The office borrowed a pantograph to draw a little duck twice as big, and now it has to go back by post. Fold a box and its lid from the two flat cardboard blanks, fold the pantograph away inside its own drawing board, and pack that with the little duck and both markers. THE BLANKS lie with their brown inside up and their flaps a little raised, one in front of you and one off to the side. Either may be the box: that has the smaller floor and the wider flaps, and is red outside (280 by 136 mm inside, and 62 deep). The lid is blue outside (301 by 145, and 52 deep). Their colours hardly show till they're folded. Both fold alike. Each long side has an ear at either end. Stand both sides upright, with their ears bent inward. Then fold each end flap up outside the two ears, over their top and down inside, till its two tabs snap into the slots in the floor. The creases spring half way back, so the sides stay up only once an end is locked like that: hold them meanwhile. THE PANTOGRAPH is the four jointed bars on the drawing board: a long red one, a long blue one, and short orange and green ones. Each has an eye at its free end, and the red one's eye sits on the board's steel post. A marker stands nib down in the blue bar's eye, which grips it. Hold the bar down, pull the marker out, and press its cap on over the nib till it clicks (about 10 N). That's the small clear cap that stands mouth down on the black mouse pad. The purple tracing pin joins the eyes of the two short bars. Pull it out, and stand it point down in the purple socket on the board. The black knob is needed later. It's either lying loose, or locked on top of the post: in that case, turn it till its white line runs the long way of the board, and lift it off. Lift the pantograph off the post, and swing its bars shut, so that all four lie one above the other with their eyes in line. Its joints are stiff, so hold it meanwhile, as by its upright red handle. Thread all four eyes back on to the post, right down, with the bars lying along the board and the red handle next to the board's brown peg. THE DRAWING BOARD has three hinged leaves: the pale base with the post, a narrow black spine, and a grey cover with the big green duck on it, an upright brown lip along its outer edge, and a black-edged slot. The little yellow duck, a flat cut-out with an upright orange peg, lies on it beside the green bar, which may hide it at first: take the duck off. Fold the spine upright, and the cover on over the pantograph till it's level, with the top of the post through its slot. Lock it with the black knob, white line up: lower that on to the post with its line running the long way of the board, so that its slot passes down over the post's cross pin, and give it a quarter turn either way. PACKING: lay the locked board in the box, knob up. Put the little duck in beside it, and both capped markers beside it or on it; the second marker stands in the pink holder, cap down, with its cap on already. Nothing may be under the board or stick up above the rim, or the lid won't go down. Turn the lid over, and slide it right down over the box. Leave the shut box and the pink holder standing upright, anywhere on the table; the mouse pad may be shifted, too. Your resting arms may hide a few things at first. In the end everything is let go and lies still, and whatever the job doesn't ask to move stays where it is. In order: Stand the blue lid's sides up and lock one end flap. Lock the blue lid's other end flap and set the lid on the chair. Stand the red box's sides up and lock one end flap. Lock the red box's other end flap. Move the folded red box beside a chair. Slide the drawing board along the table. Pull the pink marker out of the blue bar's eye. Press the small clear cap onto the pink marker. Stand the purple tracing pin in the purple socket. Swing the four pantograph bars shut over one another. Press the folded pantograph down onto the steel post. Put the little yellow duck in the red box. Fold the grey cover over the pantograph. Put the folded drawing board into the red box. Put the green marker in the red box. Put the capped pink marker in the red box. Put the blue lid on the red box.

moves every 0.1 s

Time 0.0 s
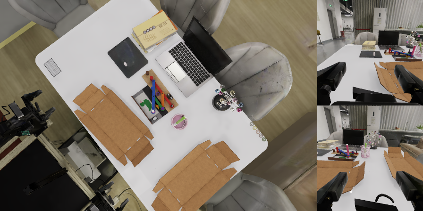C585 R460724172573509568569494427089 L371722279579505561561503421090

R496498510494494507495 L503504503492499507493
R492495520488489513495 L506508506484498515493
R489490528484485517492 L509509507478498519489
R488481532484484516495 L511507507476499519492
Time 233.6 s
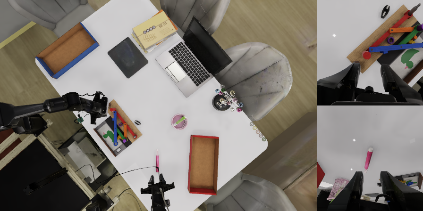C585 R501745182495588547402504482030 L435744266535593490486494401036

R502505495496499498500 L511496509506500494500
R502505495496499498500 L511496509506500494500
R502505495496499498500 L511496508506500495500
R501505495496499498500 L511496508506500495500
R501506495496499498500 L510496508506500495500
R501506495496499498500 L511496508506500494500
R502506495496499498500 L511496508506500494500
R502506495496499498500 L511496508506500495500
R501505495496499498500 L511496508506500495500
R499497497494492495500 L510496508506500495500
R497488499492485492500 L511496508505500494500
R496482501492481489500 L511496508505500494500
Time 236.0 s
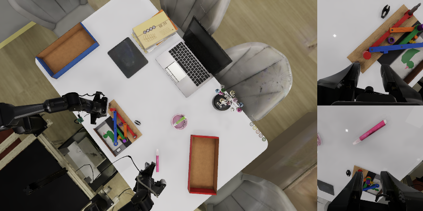C585 R486733197495595531449524418031 L435744266535593490486495401036

R493502519493479485505 L511496508505500494500
R493502519493479484500 L511496508505500494500
R493502520494479484500 L511496508505500495500
R494501521495478483500 L511496508505500495500
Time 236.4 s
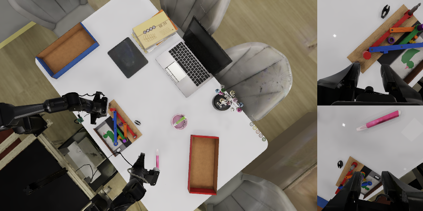C585 R478733203496597524472522407034 L435744266535593490486495401036

R495501522496478483500 L511496508505500494500
R496501524496478483500 L511496508505500494500
R496502525496479483500 L511496508505500495500
R496502526496479482500 L511496508505500495500
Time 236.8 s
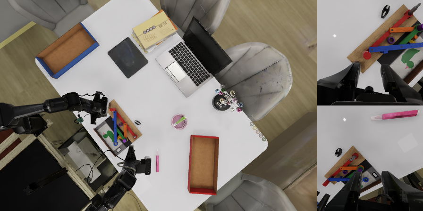C585 R472732210500598520498520402034 L435744266535593490486495401036

R496504526496478482500 L511496508505500495500
R496504526496478482500 L511496508505500494500
R496504527496478482500 L511496508505500494500
R498507526496478483500 L511496508505500495500
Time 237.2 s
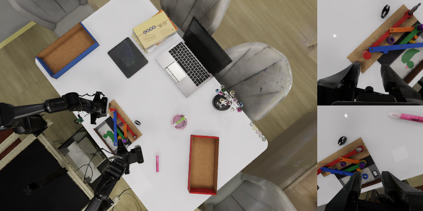C585 R465732217505599516523514404034 L435744266535593490486495401036

R499510525495478483500 L511496508505500495500
R501517522496477483500 L511496508505499495500
R504520520498478483500 L510496508505500495500
R507517516500483485500 L511496508505500494500
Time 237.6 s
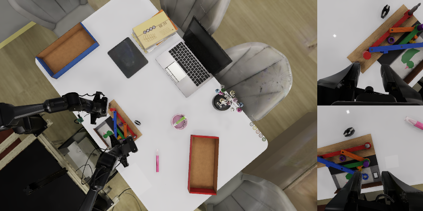C585 R461736222511599513545507411034 L435744266535593490486495401036

R508517514501485486500 L511496508505500494500
R508516513501487487500 L511496508505500495500
R509515513501487487500 L511496508505500495500
R509514512501488487500 L511496508505499495500
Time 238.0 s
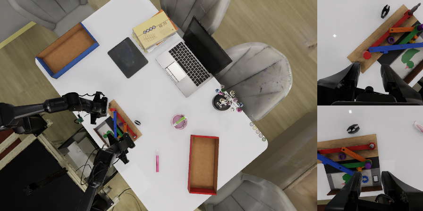C585 R459740224514598514554504416034 L435744266535593490486495401036

R509512512501489488500 L511496508505500495500
R510510511502491489500 L511496508505500494500
R510509511502491489500 L511496508505500494500
R509510511502490489500 L511496508505500495500
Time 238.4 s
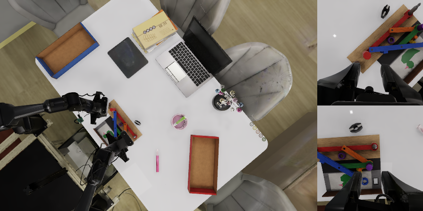C585 R458742225517598514559502420034 L435744266535593490486495401036

R509509511502490489500 L511496508505500495500
R510507510502492490500 L511496508505500494500
R511505509502494491500 L511496508505500495500
R511504508503494492500 L511496508505500495500
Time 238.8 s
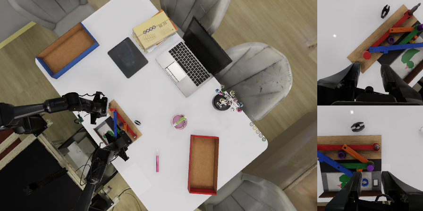C585 R458744225518597514562500422034 L435744266535593490486495401036

R511503508503495492500 L511496508505499494500
R511503508503495492500 L511496508505500494500
R511502508503495492500 L511496508505500495500
R511502508503495492500 L511496508505500495500
R511502508503495492500 L511496508505500494500
R511502508503496492500 L511496508506500494500
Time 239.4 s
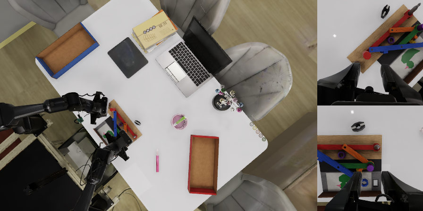C585 R458744225518597515563500422034 L435744266535593490486495401036

R511502508503496492500 L511496508505500495500
R510502507502496493500 L511496508505500495500
R509501507502497494500 L511496508505500495500
R509501507502497494500 L511496508505500494500
R509501507502497494500 L510496508505500495500
R509501507502497494500 L511496508505500495500
R509501507502497494500 L511496508505500495500
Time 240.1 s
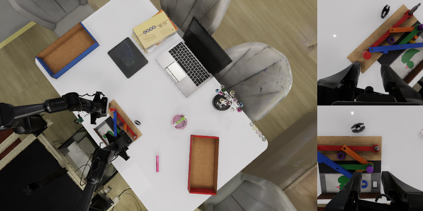C585 R459745226519597515564499423034 L435744266535593490486495401036

R509500507502497494500 L511496508505500495500
R507500506502498495500 L511496508505500494500
R504500504502499496500 L511496508505500494500
R503500503501499497500 L511496508506500495500
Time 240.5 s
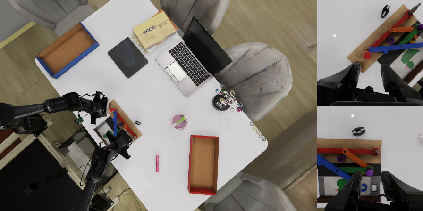C585 R460745227522596516565498424034 L435744266535593490486495401036

R503500502 L510496508505500495500
R503500501 L511496508505500494500
R503500501 L511496508505500494500
R503500501 L511496508505500495500
R503500501 L510496508505500495500
R503500501 L511496508505499495500
